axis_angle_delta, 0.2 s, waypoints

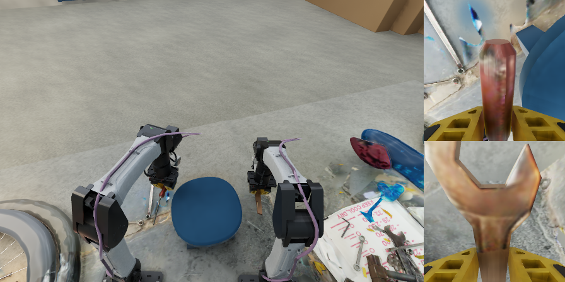R 308 -215 96, -10 0 -99, -4 -100 1, 23. L 272 138 179, -11 3 -99, -19 -98 -1, 21. Camera -88 -35 837, 67 1 -75, 3 -100 1

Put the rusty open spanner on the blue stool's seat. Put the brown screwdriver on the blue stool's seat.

right position: 1.1 0.1 3.5; rotation: 0.06 -0.98 0.20 5.6; gripper: 0.0
left position: -0.6 -2.9 1.7; rotation: -0.09 -0.50 0.86 11.4; gripper: 0.0
